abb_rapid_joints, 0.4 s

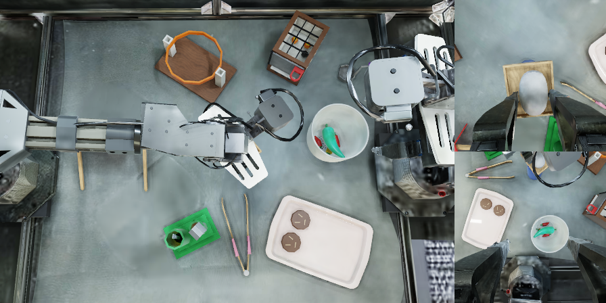R joints -5 -30 3 2 95 -7, 18 -224 371, -1 35 -94, 100 4 0, 65. L joints -1 23 -15 10 69 -39, 26 -42 153, 15 -23 -96, -83 -56 1, 35. Camera -122 -7 845, 21 -2 -98, -1 -100 2
T_ROB_R: MoveAbsJ [-5.1,-29.7,3.0,2.3,95.2,-6.5], vmax, fine, tool0;
T_ROB_R: g_MoveTo 64.8;
T_ROB_L: MoveAbsJ [-0.7,23.1,-15.4,9.8,68.8,-39.0], vmax, fine, tool0;
T_ROB_L: g_MoveTo 35.3;

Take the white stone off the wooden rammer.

T_ROB_L: MoveAbsJ [5.1,15.5,-10.7,6.5,70.8,-25.9], vmax, fine, tool0;
T_ROB_L: g_MoveTo 24.5;
